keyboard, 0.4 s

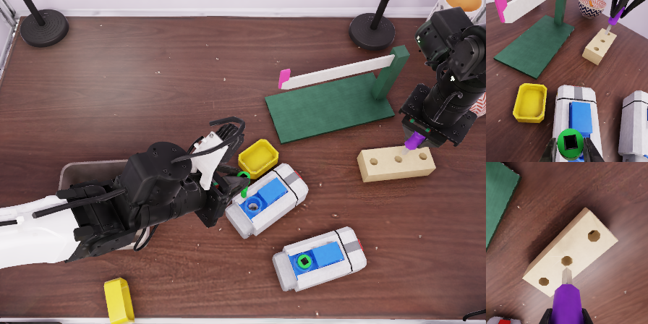R 309 598 330, 1 100 1, 78 0 -62, 21. L -5 578 244, 73 52 45, 61 -19 -77, 21. Camera 723, 0 90 43, 100 0 0

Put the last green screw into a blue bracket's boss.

R> d1 w1 x21 L> d4 f35 s25 i10 e3 l3 x21
